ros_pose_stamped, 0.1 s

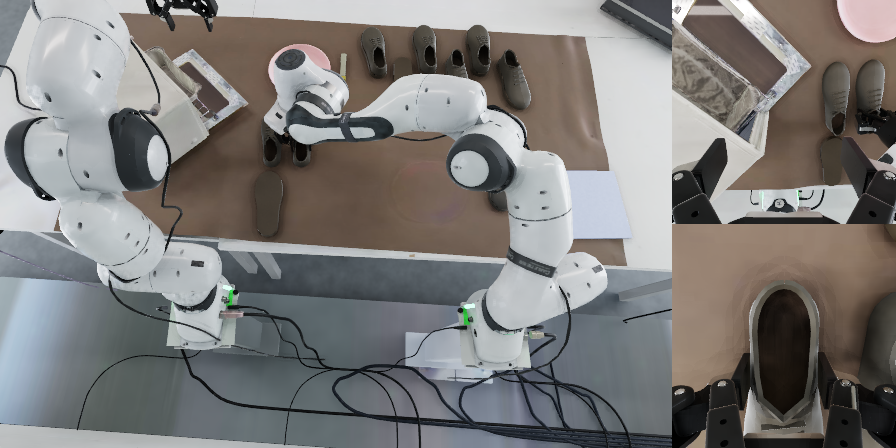R 435 164 18, -7 0 -100, -8 100 0, 51. L 555 409 332, -8 -3 -100, 0 -100 3, 88. Camera -180 20 1085, 33 2 -94, 6 -100 0
right_pose: {position: {x: 0.4346, y: 0.1637, z: 0.0183}, orientation: {x: 0.042, y: -0.999, z: -0.001, w: 0.033}}
right_gripper: {position: 0.0507}
left_pose: {position: {x: 0.5553, y: 0.4094, z: 0.3317}, orientation: {x: 0.999, y: -0.003, z: -0.037, w: 0.017}}
left_gripper: {position: 0.0883}

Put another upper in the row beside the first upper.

right_pose: {position: {x: 0.4356, y: 0.1625, z: 0.0192}, orientation: {x: 0.038, y: -0.999, z: 0.003, w: 0.037}}
right_gripper: {position: 0.0881}
left_gripper: {position: 0.0884}
